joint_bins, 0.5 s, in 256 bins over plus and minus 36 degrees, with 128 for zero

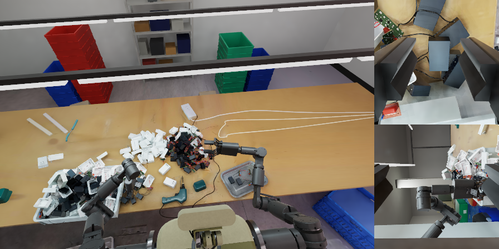R joints -60 90 108 -82 82 96 22, 537 -87 364, 23 97 -1, -3 0 -100, 75. L joints -132 -67 142 -104 -46 118 44, 417 396 92, -4 15 -99, -98 19 7, 38. Camera -98 48 1245, 69 -4 -73, -9 -100 -3

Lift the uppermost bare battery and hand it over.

128 128 128 128 128 128 128 255 146 134 131 136 142 107 134 129
